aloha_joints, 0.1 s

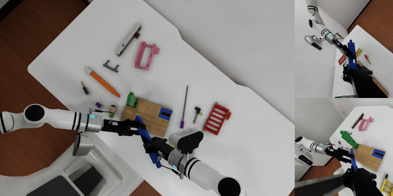R joints 48 86 27 58 -46 54 -50, 275 -53 139, -19 65 -73, 71 -42 -56, 12. L joints 11 -110 -49 -83 72 -23 165, 282 -10 136, 52 -74 -42, -62 2 -79, 45. Camera 319 -14 843, 9 9 -99, 68 -73 0
[0.184, -1.929, -0.848, -1.450, 1.256, -0.400, 2.875, 0.73, 0.840, 1.504, 0.471, 1.017, -0.798, 0.936, -0.870, 0.19]

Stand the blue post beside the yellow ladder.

[0.189, -1.925, -0.848, -1.453, 1.258, -0.399, 2.876, 0.85, 0.840, 1.504, 0.471, 1.017, -0.798, 0.937, -0.870, 0.00]
